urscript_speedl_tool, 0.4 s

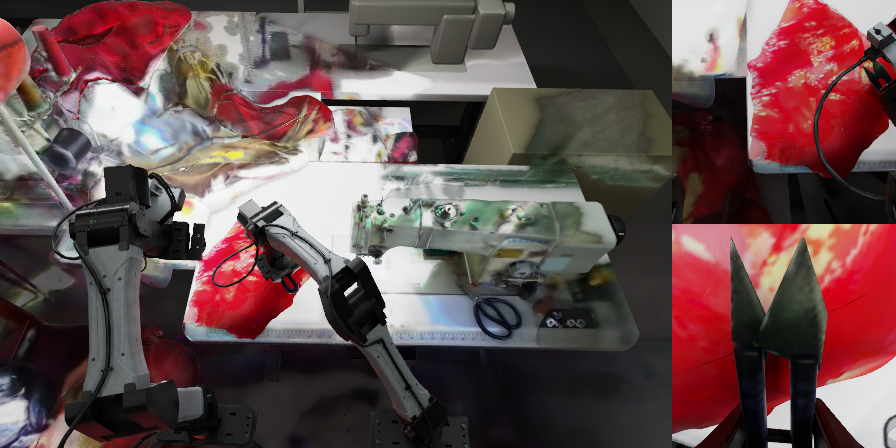R -123 923 466, 3 100 2, 84 -3 54, 29. L -304 681 408, 1 90 43, 100 0 -3, 98. Camera 984, 1 83 56, 100 -1 0

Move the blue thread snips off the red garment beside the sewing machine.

speedl(in_tool([-0.099, 0.033, -0.029, -0.07, 0.10, -0.44]), a=5) # right
rq_move(191) # right
speedl(in_tool([0.000, 0.000, 0.000, 0.00, 0.00, 0.00]), a=5) # left
rq_move(0) # left
